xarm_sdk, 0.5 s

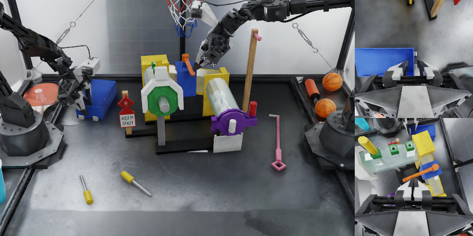R 113 -34 226, 12 58 -81, 98 -20 0, 0. L 166 315 40, -4 -37 -93, -99 15 -2, 30. Camera -830 7 729, 81 1 -59, 1 -100 0
right.set_servo_cartesian([112.8, -33.7, 225.8, 179.9, -36.4, 78.5])
right.set_gripper_position(0)
left.set_servo_cartesian([165.8, 315.2, 39.8, -178.7, -21.6, -99.0])
left.set_gripper_position(333)

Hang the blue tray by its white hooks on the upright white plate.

right.set_servo_cartesian([107.6, -25.9, 218.6, 180.0, -35.8, 78.7])
left.set_servo_cartesian([163.7, 314.8, 38.7, -179.5, -21.2, -99.3])
left.set_gripper_position(0)
